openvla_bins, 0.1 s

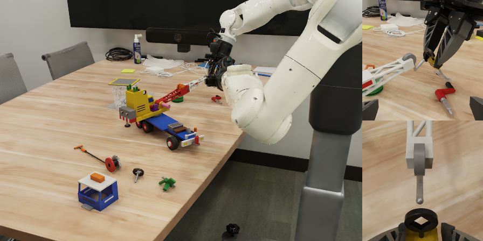R 138 -179 1526, -34 94 0, -73 -26 64, 21. L 143 -150 1360, -14 -12 98, 99 -6 13, 70. Camera 529, -1 -93 -38

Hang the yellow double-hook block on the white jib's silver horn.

127 130 127 128 128 128 26 128 128 128 128 128 128 197
